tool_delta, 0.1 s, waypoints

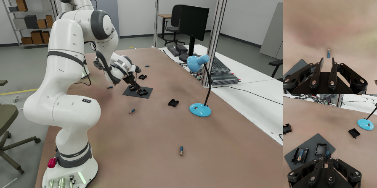R -13 629 1076, 54 82 19, 48 -11 -87, 13. L -252 624 1219, 1 100 1, -56 -1 83, 36. Camera 694, 0 53 85, 100 0 0

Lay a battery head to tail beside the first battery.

R499488503501506505487 L501501504500501505499
